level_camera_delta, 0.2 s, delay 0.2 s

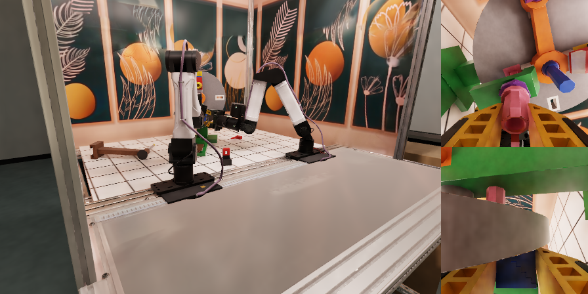R -73 178 1230, -83 -12 54, -14 99 0, 36. L -102 143 1156, 0 -2 100, 29 -96 -1, 22. Camera 328, 0 26 96, 100 0 0

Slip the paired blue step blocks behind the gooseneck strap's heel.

R499510498499500495490 L500500500500500500490
